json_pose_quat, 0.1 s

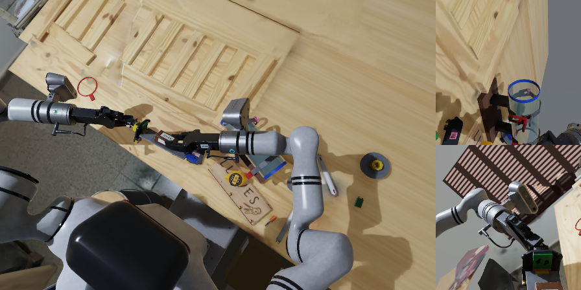R 243 121 201, -44 87 -22, 68 17 -71, 30. L 223 258 212, 48 -82 -31, 28 -19 94, 15. Camera 228 -95 763, 11 19 -97, 54 -84 -10
{"right": {"position": [0.243, 0.121, 0.201], "rotation": [0.618, -0.638, -0.451, -0.088], "gripper": 0.030}, "left": {"position": [0.223, 0.258, 0.212], "rotation": [0.579, 0.762, 0.269, 0.111], "gripper": 0.015}}

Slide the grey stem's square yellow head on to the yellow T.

{"right": {"gripper": 0.000}, "left": {"position": [0.225, 0.258, 0.215], "rotation": [0.582, 0.758, 0.270, 0.114], "gripper": 0.000}}
